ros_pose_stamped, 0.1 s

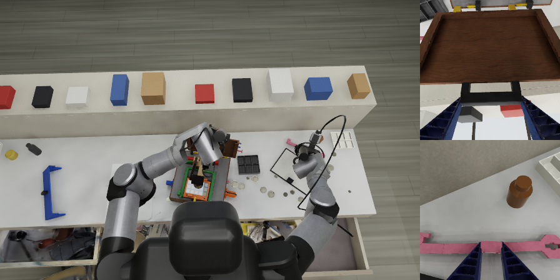R 543 -540 30, 63 -31 -71, -44 -90 0, 24. L 514 -64 295, 49 -11 -87, 22 98 0, 76. Camera -1 -26 1341, 42 -2 -91, -4 -100 1
right_pose: {position: {x: 0.5432, y: -0.5398, z: 0.0302}, orientation: {x: 0.900, y: -0.210, z: 0.372, w: 0.088}}
right_gripper: {position: 0.0243}
left_pose: {position: {x: 0.5140, y: -0.0645, z: 0.2950}, orientation: {x: 0.107, y: 0.960, z: -0.027, w: 0.257}}
left_gripper: {position: 0.0759}

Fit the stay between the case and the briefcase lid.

right_pose: {position: {x: 0.5413, y: -0.5301, z: 0.0649}, orientation: {x: 0.898, y: -0.216, z: 0.379, w: 0.065}}
right_gripper: {position: 0.0000}
left_pose: {position: {x: 0.5140, y: -0.0645, z: 0.2950}, orientation: {x: 0.108, y: 0.960, z: -0.028, w: 0.257}}
left_gripper: {position: 0.0348}
